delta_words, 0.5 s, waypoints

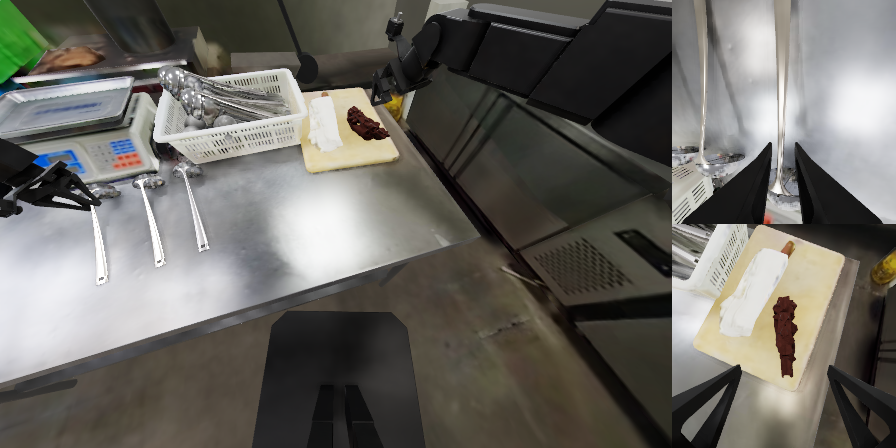R 143 260 549, -31 82 47, 82 -1 57, 99. L -608 385 277, 32 95 -5, -90 28 -35, 25. Base. Camera 437, 1 86 50, 100 -1 0

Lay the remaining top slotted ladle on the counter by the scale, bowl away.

R right 0 tipaway 0 open 1 L right 2 up 39 away 17 tipaway 6 ccw 6 tipleft 1 open 1 B500500500
